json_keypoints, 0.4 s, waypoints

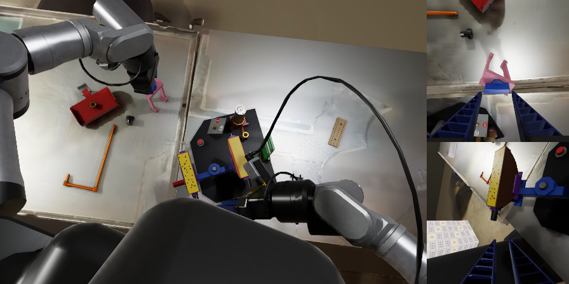R 189 -7 168, -22 77 -60, 58 -39 -72, 22. L 439 297 129, 0 4 -100, 98 19 1, 50. Camera 140 -1 973, 23 9 -97, 35 -94 0
{"right": {"points": [215.4, -99.2, 239.7, 176.5, 1.3, 183.0, 200.7, -15.1, 152.8]}, "left": {"points": [438.7, 292.8, 248.7, 472.8, 303.6, 129.0, 404.3, 290.3, 128.6]}}

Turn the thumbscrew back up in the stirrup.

{"right": {"points": [213.5, -99.6, 239.2, 175.8, 1.1, 182.0, 200.0, -15.2, 152.5]}, "left": {"points": [440.8, 296.4, 238.8, 474.4, 306.5, 118.7, 405.0, 292.6, 118.9]}}
